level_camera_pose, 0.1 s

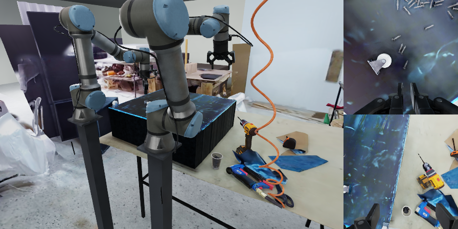R 279 181 1122, 17 93 32, 92 -4 -39, 87. L -197 405 1425, 0 100 0, 28 0 -96, 16. Camera 769, 0 38 93, 100 0 0
R570545530517593532592496461087 L451601606500600500528500404016

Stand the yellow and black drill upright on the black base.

R583560531512596525596495473088 L451592606500600501528501404016
